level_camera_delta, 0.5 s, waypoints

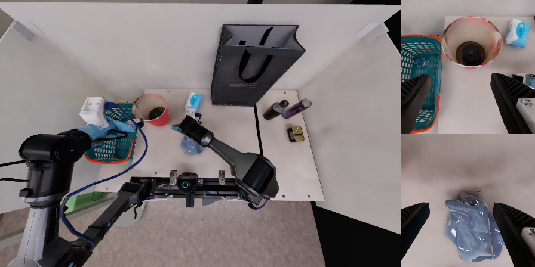R -65 613 197, -9 97 24, 99 12 -9, 93. L -298 426 177, 1 81 59, 100 0 -1, 86. Camera 690, 0 96 28, 100 0 0

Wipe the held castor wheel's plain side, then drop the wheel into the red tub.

R501509500500499500501 L500498501501500500499
